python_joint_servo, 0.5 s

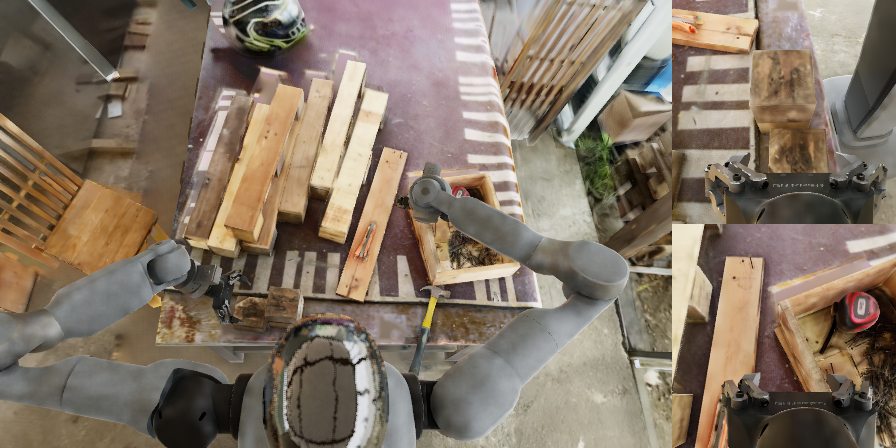R joints 24 39 -74 102 150 -18 68, 548 -256 148, 36 -10 -93, -27 -96 0, 80. L joints 111 11 -43 -120 -32 11 48, 278 222 103, -6 -47 -88, -99 13 0, 100. Camera -37 -5 1282, 43 -1 -90, 0 -100 1
right.servo_j([0.424, 0.681, -1.296, 1.774, 2.610, -0.307, 1.181])
right.gripper.move(0.080)
left.servo_j([1.930, 0.192, -0.752, -2.092, -0.561, 0.185, 0.841])
left.gripper.move(0.100)

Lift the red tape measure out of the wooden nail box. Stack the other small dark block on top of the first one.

right.servo_j([0.402, 0.568, -1.287, 1.498, 2.458, -0.611, 0.942])
right.gripper.move(0.098)
left.servo_j([1.843, 0.103, -0.708, -2.112, -0.427, 0.259, 0.940])
